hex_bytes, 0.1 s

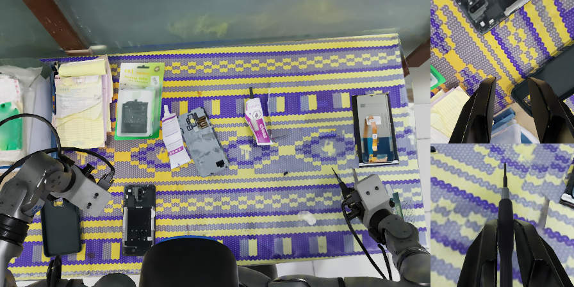R 294 896 83, -32 75 58, 88 2 47, 13. L -259 818 83, 11 99 -8, -55 0 -83, 28. Camera 937, 0 98 21, 100 0 0

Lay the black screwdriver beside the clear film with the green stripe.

7E58277EB7F17FF815EA9800800800800800800A38
